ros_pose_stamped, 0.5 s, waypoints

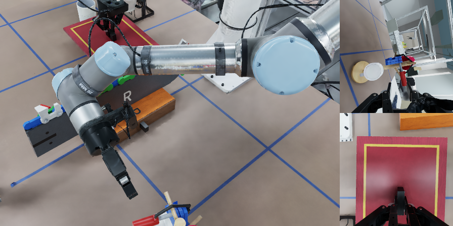R 330 -361 98, -3 2 -100, 100 -7 -3, 19. L 745 340 258, 11 95 -28, 25 24 94, 44. Camera 936 621 904, -47 -46 -75, -75 66 7
right_pose: {position: {x: 0.3301, y: -0.3612, z: 0.0975}, orientation: {x: -0.732, y: -0.681, z: 0.001, w: 0.017}}
right_gripper: {position: 0.0192}
left_pose: {position: {x: 0.7449, y: 0.3396, z: 0.2580}, orientation: {x: -0.135, y: -0.788, z: -0.600, w: 0.035}}
left_gripper: {position: 0.0442}

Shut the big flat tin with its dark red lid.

right_pose: {position: {x: 0.3284, y: -0.3615, z: 0.0909}, orientation: {x: -0.732, y: -0.681, z: 0.000, w: 0.018}}
right_gripper: {position: 0.0000}
left_pose: {position: {x: 0.7448, y: 0.3396, z: 0.2579}, orientation: {x: -0.137, y: -0.787, z: -0.600, w: 0.032}}
left_gripper: {position: 0.0441}
